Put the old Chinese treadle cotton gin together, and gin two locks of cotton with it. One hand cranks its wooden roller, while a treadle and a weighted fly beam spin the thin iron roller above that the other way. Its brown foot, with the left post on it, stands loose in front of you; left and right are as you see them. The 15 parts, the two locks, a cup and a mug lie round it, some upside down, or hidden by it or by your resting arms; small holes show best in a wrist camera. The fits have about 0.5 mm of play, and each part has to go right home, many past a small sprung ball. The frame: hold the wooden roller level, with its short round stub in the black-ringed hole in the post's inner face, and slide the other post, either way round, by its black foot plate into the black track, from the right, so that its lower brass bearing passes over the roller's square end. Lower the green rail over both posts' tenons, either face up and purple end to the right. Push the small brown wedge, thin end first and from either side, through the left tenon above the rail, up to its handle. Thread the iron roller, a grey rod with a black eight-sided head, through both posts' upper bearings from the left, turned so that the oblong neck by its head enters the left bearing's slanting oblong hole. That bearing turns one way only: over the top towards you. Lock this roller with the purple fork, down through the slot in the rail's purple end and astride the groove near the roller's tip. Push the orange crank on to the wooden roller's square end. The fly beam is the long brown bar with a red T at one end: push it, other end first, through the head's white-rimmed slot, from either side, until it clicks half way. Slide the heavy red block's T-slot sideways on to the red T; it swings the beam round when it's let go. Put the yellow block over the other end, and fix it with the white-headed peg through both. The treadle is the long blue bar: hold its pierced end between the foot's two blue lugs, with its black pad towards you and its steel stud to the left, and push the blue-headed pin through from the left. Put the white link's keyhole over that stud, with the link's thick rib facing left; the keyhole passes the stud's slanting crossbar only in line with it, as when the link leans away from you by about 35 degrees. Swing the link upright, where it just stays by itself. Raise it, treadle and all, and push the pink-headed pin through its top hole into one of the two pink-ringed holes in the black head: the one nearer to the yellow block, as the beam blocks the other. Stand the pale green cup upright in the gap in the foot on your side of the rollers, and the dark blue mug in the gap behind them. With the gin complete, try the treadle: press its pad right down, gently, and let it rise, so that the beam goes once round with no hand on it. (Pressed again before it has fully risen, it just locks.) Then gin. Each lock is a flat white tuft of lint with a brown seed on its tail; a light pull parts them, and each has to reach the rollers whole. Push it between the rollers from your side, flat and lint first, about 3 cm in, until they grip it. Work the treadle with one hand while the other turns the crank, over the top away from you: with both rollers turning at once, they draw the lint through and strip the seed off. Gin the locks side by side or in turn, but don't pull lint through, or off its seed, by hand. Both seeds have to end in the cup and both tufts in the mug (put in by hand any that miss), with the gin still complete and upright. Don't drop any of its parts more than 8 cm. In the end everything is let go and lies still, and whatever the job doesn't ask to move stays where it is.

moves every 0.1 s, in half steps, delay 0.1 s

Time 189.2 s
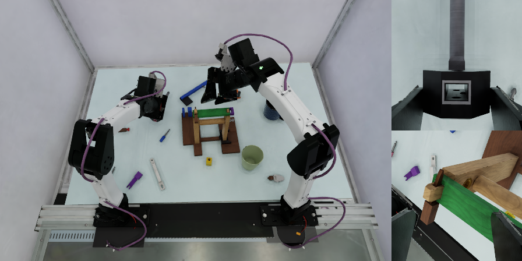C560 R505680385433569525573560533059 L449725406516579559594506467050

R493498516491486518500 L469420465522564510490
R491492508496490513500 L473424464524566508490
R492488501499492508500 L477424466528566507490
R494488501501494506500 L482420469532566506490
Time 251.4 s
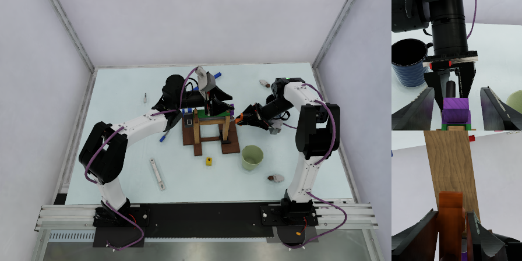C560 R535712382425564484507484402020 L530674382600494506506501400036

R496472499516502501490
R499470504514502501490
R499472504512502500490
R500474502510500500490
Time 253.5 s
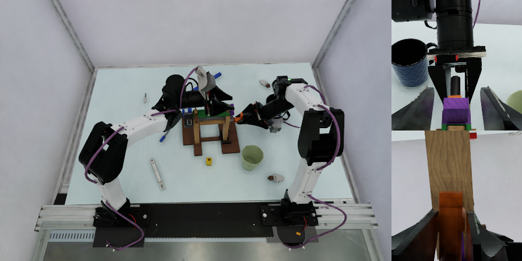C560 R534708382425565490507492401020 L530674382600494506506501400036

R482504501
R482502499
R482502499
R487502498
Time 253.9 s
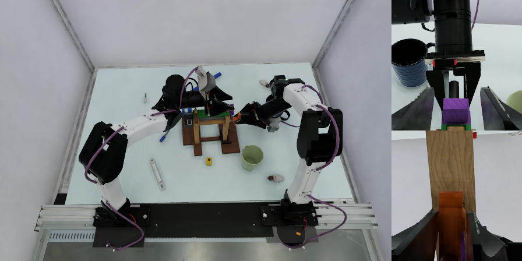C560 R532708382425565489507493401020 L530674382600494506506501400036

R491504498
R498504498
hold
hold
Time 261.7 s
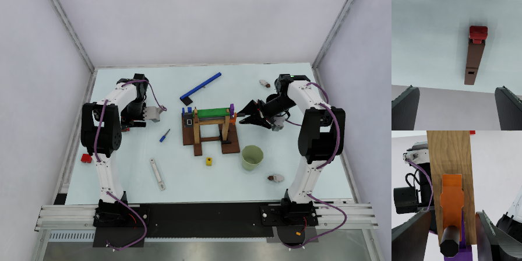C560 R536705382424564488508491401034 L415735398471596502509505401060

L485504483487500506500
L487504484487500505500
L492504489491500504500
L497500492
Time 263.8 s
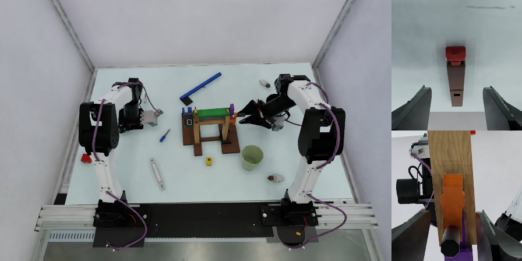C560 R536705382424564488508491401034 L414741394480598495509497400040

L508516501506498491500
L506518497504498491500
L506514499505498493500
L506512497503498493500
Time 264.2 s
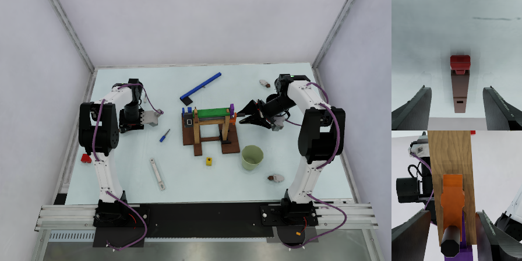C560 R536705382424564488508491401034 L414743394481598497508498400040

L505510495503498493500
L505510493501498494500
L505510493501498494500
L504510491501498494500
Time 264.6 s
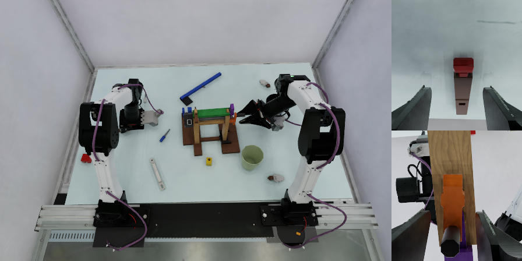C560 R536705382424564488508491401034 L414743395481598498508499400040

L503506493501498494500
hold
L501494504
L503492504
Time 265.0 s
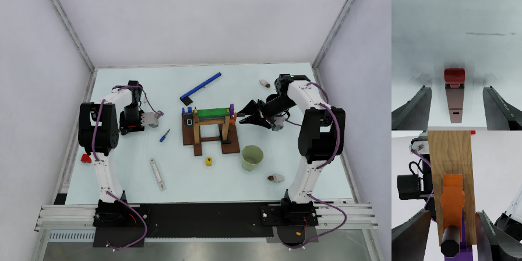C560 R536705382424564488508491401034 L415745393484599497509498400040

L502492502
L500494502
hold
hold
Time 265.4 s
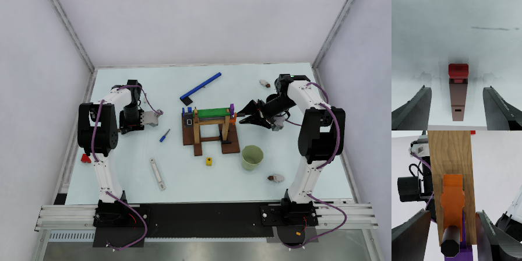C560 R536705382424564488508491401034 L415744394485599498509500400040

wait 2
L500508498
L498514498
L498514498
L498512498498500500460
L498510500500500500460
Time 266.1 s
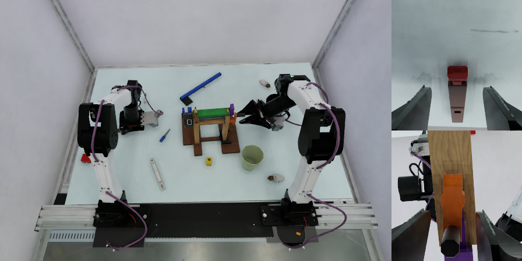C560 R536705382424564488508491401034 L415744394485599498509500400033

L498510498498500500474
L500510498498500500488
L500510498498500500488
L500510498498500500488
L500510498
L500508498
L499508496
L499508496
L499508496
L499508496
L499508496
L499508496
L499508496
L499508496
L499508496
L499508496
L499508496
R498484498510494498500 L499482496
R496468499518488499500 L499458496
R494446499532480496500 L502424498500500500490
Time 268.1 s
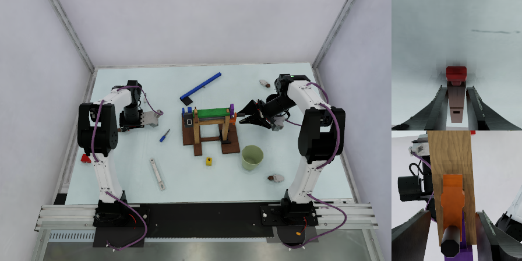C560 R536705382424564488508491401034 L415744394484599498509500400013

R494424499544472494500 L506392499502500498490
R493416493551468492500 L528358499516502489490
R494414487553466490500 L549336491529502480490
R490418481553464490500 L571338475541504470490
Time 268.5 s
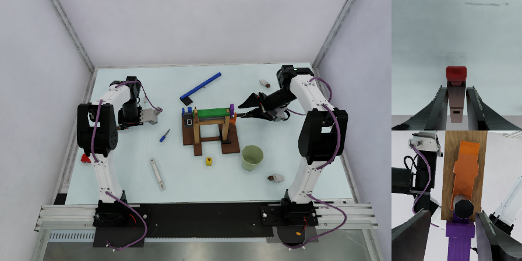C560 R536695385426567495517511402034 L416735393487599498509499400013

R491422483553464490500 L586348470546504465490
R493428485553464488500 L596382460546506461490
R495432485553464488500 L599408465543508457490
R493434485555464488500 L598422470543508455490
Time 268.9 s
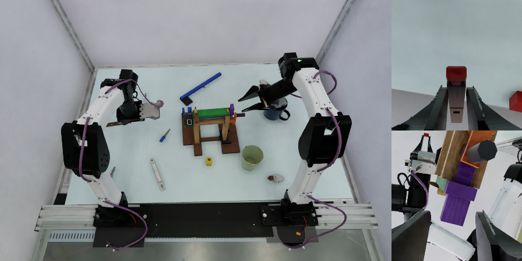C560 R535685385429570500531532411034 L427718386502599516507516401013

R493436485555464488500 L598420478546510453490
R494438487557464487507 L599414484548510450490
R494440489556464485507 L601410485549512448490
R492442491558464485509 L603406485549516448490
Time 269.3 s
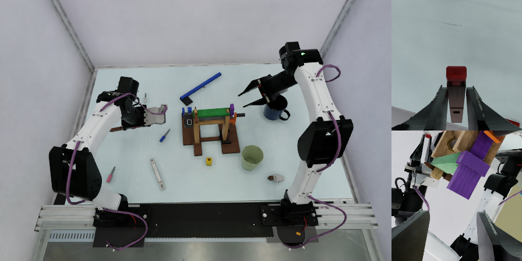C560 R534677385431572507544549425041 L439712380521593530507530405013

R492444491558464485500 L604404481547518447490
R491450494558464485506 L606400478545522447490
R491452496558464485500 L607396476543522445490
R489454496558464483506 L607394472543526445490
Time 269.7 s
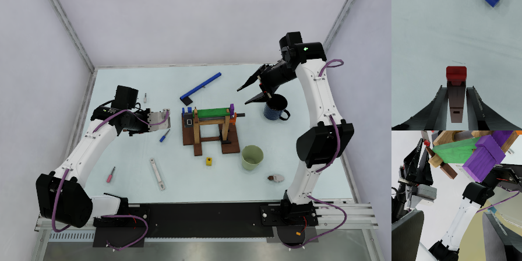C560 R533671385433573513555560442046 L451705376539583540506542409013

R487454498560464483500 L606392466541528446490
R484458501560464483506 L605390462539530446490
R483464505560464483500 L604384458539532446490
R481464508560464483506 L603384450537534446490
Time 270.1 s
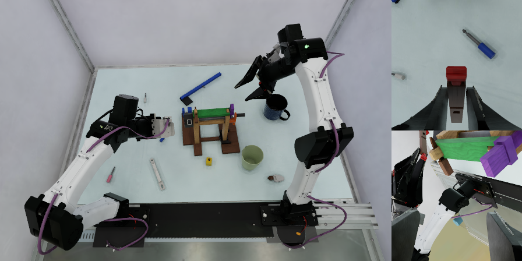C560 R531666384435573519565567466053 L464696369560567544504552415013

R478462512562466482500 L600382445537536446490
R473462517566466482500 L596380437535536447490
R467464520566466484500 L593378434535538447490
R461466521566464484500 L587382431533538447490
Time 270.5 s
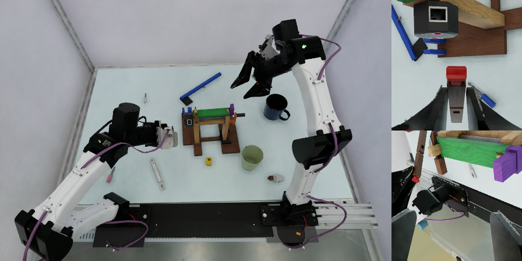C560 R527664383436573524574567493057 L479685359580547538501562421013

R457460520570464485500 L579384432531538447490
R448460516572464485500 L568394441527536450490
R439464513573464486500 L558400449526534452490
R430474505569466487500 L544418465523528459490
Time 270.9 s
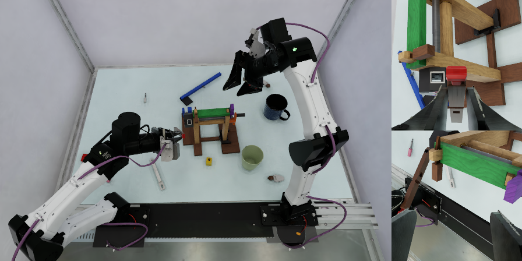C560 R521663383437572528577562517057 L488679351591532528500567426013

R421486500563466486500 L534430477522524463490
R418500497557470489500 L523442492521520470490
R420506495553474492500 L514450501520516474490
R429514489546478494500 L509448502518512476490
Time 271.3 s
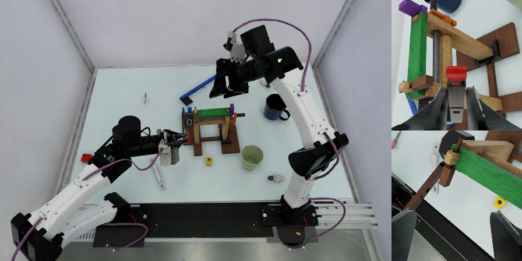C560 R510665378436570530575551541057 L492678349596521520500569428013

R435506488544482498500 L506444499517508481490
R446494496541488503500 L507442493515506483490
R460490501535492504500 L505438493516506485490
R474478513531496504500 L503442493516504485490
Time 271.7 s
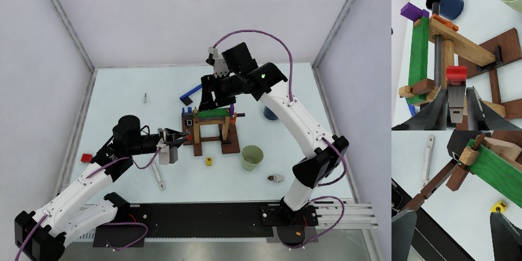C560 R501672371436571529572543554057 L493679350597518518500569428013

R481472520527498505500 L503444493514504487490
R488472521523498506500 L501448494514502487490
R489474516521498506500 L501454496512500490490
R488476514519498505500 L500464498509500492490
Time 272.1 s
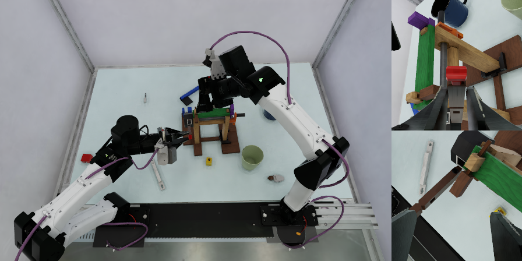C560 R500672372435569532572541555057 L493674349598513517502572431013

R490476512519498505500 L500478502506500497490
R492476512517498505500 L500490502
R494480509513498504500
R495488505509498502500 L500508500
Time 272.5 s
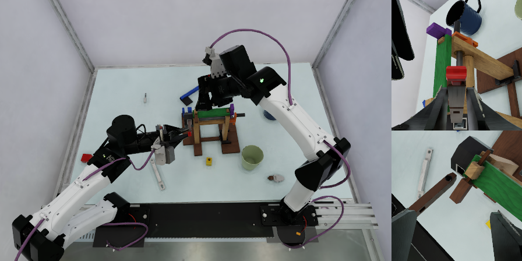C560 R499669374434566536571539559057 L493670349598510518504575434013

R496498503 L500510500
R496504501 L500510500
R500504498 L500508498
R500506498 L500508498
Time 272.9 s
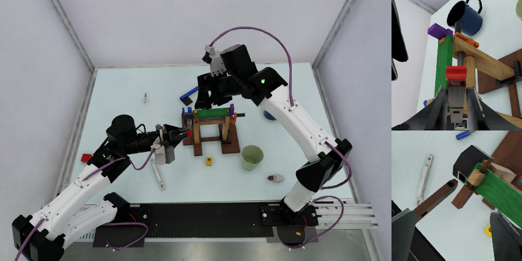C560 R499668374433564538570538560057 L493670349598510518504575434013

R500506498 L500506498
R500506498 L500506500
R500506498
R500504500
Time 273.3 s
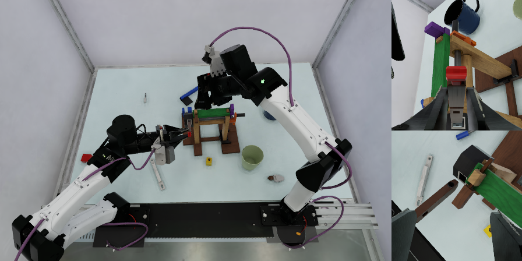C560 R499668374433564537570538560057 L493671349598511517504574433013

R502504500
hold
L500506502
L503512504504498499490
L503512504
L501518506
L500524510506496499490
L502524510506496499490
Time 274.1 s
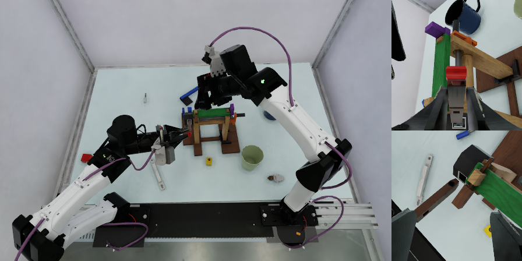C560 R499668374433564537570538560057 L493671349598511517504575434013

L501518508504496499490
L499510508
L499508506
L499508506
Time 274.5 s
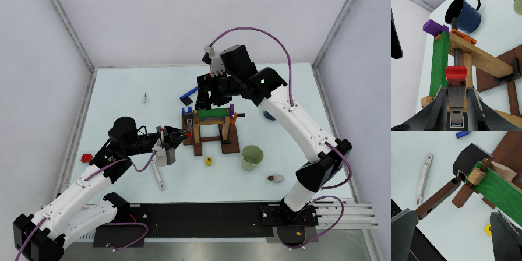C560 R499668374433565537570538560057 L493673349598510518504575435013

L499510506
L501510506
L501508504
hold
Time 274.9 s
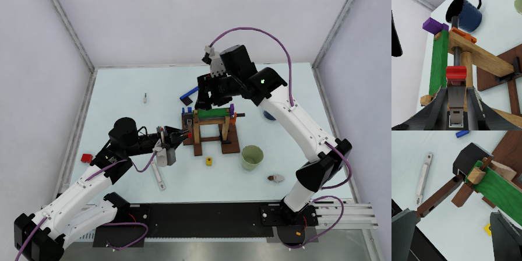C560 R499669374433565537570538560057 L493674350598510519505576435013

hold
hold
hold
hold
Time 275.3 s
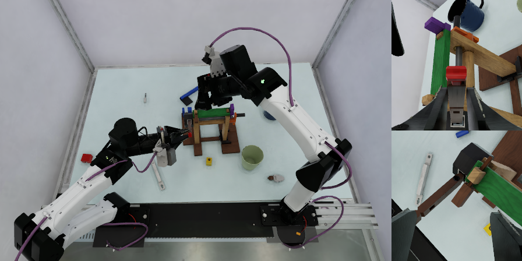C560 R499669374433565537570538560057 L493674350598510519505576436013

hold
L498504502
L499508504500498500490
L498510509
L498510511
L497508515
L499508514
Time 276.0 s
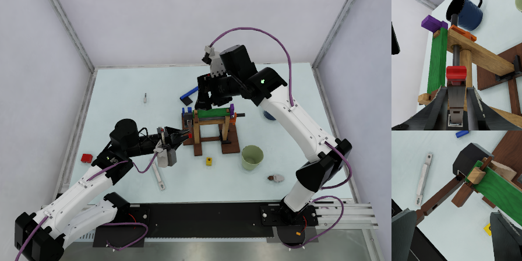C560 R499669374433565537570538560057 L493675350598510519505576435013

L496506513
L498502509
L498500502
L498500502
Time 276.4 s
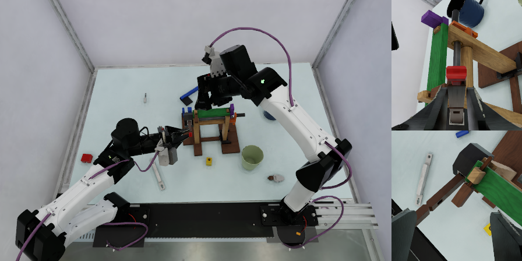C560 R499669374433565537570538560057 L493676352597510520506576436013

hold
hold
hold
hold
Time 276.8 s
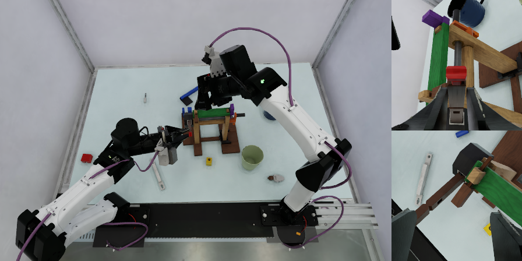C560 R499669374434565537570538560057 L493676352597510520506576436013

hold
hold
hold
L501506494508500499490
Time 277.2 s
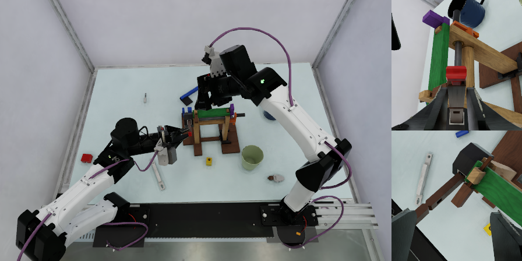C560 R499669374434565537570538560057 L493676352597509520506576436013

L502514487516500499490
L499520496514500499490
L498522509509496502490
L498522521
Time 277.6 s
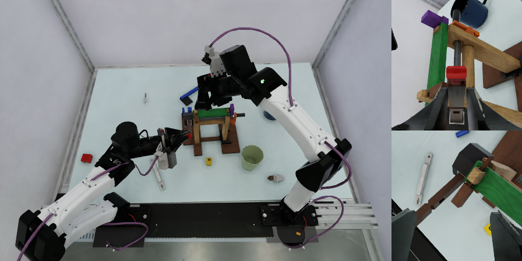C560 R499669374434565537570538560057 L493679351598508520506580441013

L498520525
L497522529
L497522529
L497522529
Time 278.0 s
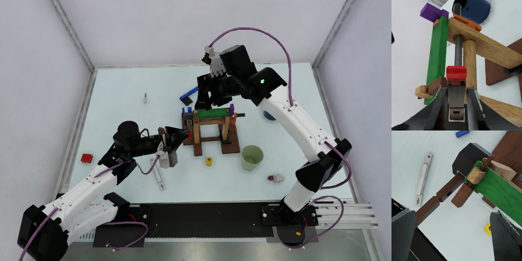C560 R499669374434565537570538560057 L493681354598508521506581442013

L496524531
L496524531
L495524529
L497526527
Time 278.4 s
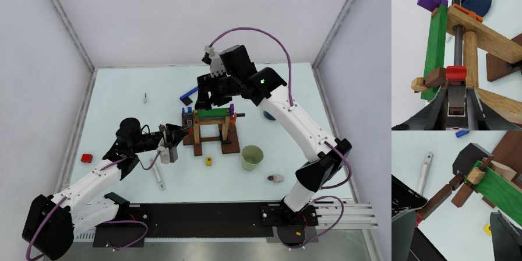C560 R499669374434565537570538560057 L493684359597508521506581441013

L497528527
L497520519
L497520519
L497518515
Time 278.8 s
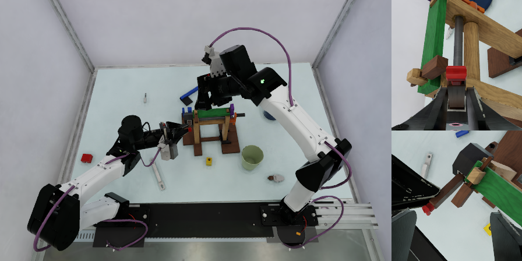C560 R499669374434565537570538560057 L492687363597508521506581442013

L497520517
L498516513
L498516513
L499516514498498500490
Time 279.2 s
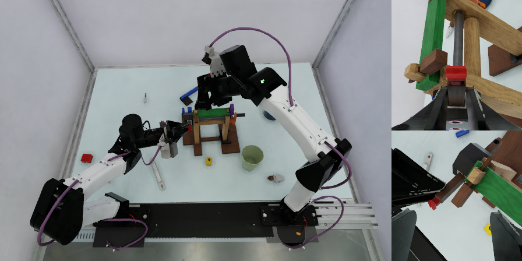C560 R499669374434565537570538560057 L492689365598508521506581442013

L499520516
L499518516
L500514510
L499508504
